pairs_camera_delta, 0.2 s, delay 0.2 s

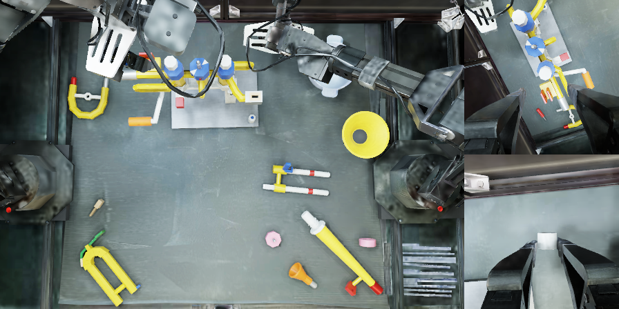R 95 -281 823, -5 -36 93, 100 4 7, 20. L -116 -166 513, 29 9 95, -34 94 2, 48. Camera 857, 2 -8 -100

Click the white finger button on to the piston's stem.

R: position x=-17 y=+8 z=-57 rotation rx=-6.3 ry=-6.9 rz=+7.3 grip=-20 | L: position x=-10 y=+2 z=+4 rotation rx=-2.0 ry=-0.4 rz=-1.3 grip=+1
